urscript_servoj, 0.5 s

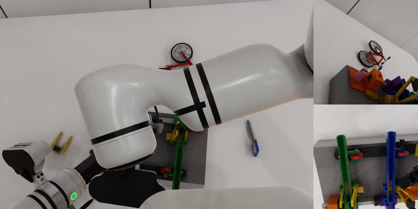R joints 100 107 -149 -78 65 81 -63, 333 46 157, 38 -3 -92, 23 97 6, 17. L joints 13 -108 -60 -88 -102 26 -133, 328 73 86, 64 -65 -42, -26 -69 67, 6. Camera 87 33 753, 42 -4 -91, -10 -100 0
servoj([1.7435, 1.8694, -2.5947, -1.3548, 1.1346, 1.4219, -1.0952]) # right
rq_move(186) # right
servoj([0.2289, -1.8826, -1.0439, -1.5445, -1.7871, 0.4461, -2.3259]) # left
rq_move(229) # left

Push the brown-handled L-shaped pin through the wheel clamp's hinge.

servoj([1.5494, 1.7224, -2.5628, -1.4444, 1.0759, 1.3009, -0.9784]) # right
rq_move(187) # right
servoj([0.3189, -1.7607, -1.0553, -1.6762, -1.7680, 0.4653, -2.3536]) # left
rq_move(213) # left
